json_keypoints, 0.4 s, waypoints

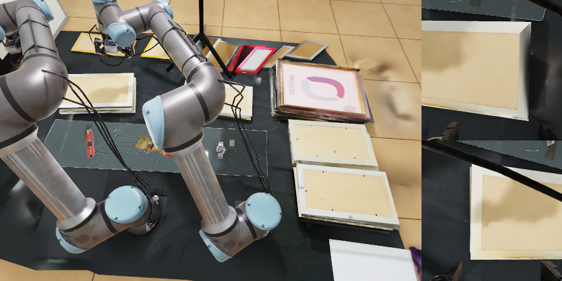R 610 387 227, 10 22 -97, -18 96 19, 88. L 589 671 229, 17 -17 -97, -13 97 -20, 88. Camera -142 -40 940, 46 0 -89, 4 -100 2
{"right": {"points": [597.2, 361.2, 343.6, 619.5, 335.2, 216.6, 599.9, 438.9, 237.6]}, "left": {"points": [569.4, 691.9, 345.8, 582.3, 723.3, 218.8, 596.3, 618.8, 239.9]}}

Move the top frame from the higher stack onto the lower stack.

{"right": {"points": [599.0, 367.7, 340.9, 620.5, 341.8, 213.8, 600.9, 445.5, 234.9]}, "left": {"points": [571.3, 694.8, 343.8, 583.9, 726.0, 216.7, 598.1, 621.5, 238.0]}}
